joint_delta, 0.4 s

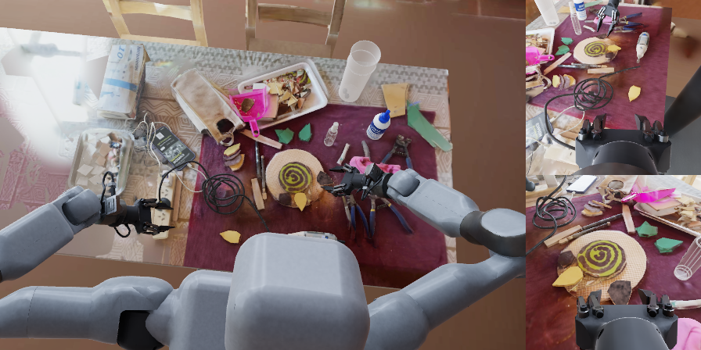R joints 27 32 -109 88 65 6 -24, 473 -187 31, 24 62 -75, 93 -37 0, 68. L joints 45 18 26 -120 -44 -6 35, 259 279 169, 17 -62 -76, -97 -26 0, 55. Camera 21 7 1380, 31 2 -95, 10 -99 2

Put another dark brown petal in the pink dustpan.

R476522504479505514508497 L500500500500500500500501
